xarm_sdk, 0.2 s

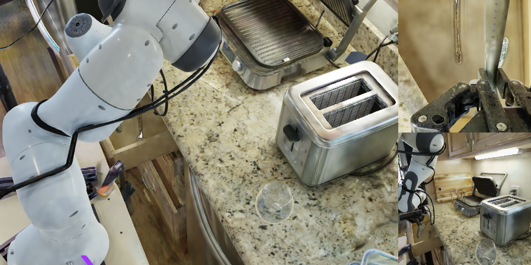R 224 436 -40, 17 18 -97, -96 26 -12, 17. Camera 47 -547 1052, 25 55 -80, 91 -42 0
arm.set_servo_cartesian([224.1, 436.5, -40.1, -172.7, 12.6, -103.4])
arm.set_gripper_position(170)

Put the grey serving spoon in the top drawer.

arm.set_servo_cartesian([231.9, 479.7, -88.7, -171.4, 12.0, -110.0])
arm.set_gripper_position(2)
